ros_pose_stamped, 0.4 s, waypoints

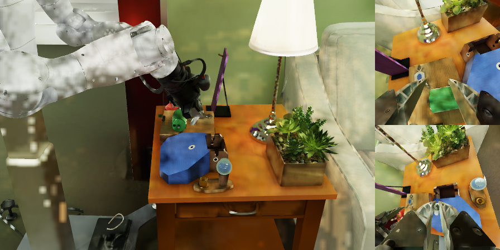R 533 -18 190, 43 40 -81, 0 -90 -44, 14. L 501 174 120, 56 1 -83, -21 -97 -15, 49. Camera 527 -976 681, -2 87 -49, 100 3 0
right_pose: {position: {x: 0.5329, y: -0.0178, z: 0.1903}, orientation: {x: -0.950, y: 0.048, z: -0.216, w: 0.220}}
right_gripper: {position: 0.0136}
left_pose: {position: {x: 0.5012, y: 0.1737, z: 0.1202}, orientation: {x: -0.949, y: 0.123, z: -0.288, w: 0.043}}
left_gripper: {position: 0.0494}

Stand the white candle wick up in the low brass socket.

right_pose: {position: {x: 0.5372, y: -0.0846, z: 0.1498}, orientation: {x: -0.917, y: -0.104, z: -0.378, w: 0.079}}
right_gripper: {position: 0.0000}
left_pose: {position: {x: 0.5347, y: 0.2435, z: 0.1034}, orientation: {x: -0.996, y: 0.007, z: -0.094, w: 0.001}}
left_gripper: {position: 0.0567}
